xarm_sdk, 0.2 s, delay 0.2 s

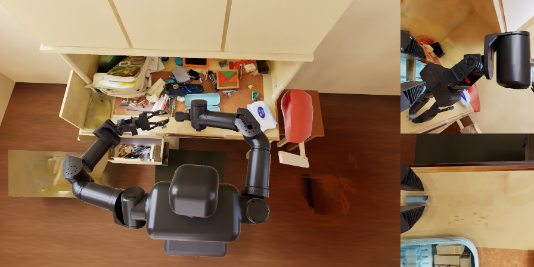R 454 0 18, -1 -1 -100, 100 0 -1, 20. L 446 170 196, 30 -95 -9, -75 -18 -64, 32. Camera 27 -21 1231, 30 1 -95, 3 -100 0
right.set_servo_cartesian([454.5, 0.3, 18.0, -179.7, 0.5, 89.9])
right.set_gripper_position(180)
left.set_servo_cartesian([445.9, 170.5, 195.9, -97.9, -49.7, -156.3])
left.set_gripper_position(285)

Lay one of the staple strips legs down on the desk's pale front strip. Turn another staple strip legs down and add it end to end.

right.set_servo_cartesian([456.4, 1.7, 37.8, -179.9, 0.2, 89.9])
right.set_gripper_position(186)
left.set_servo_cartesian([445.8, 170.4, 195.9, -97.9, -49.7, -156.2])
left.set_gripper_position(190)
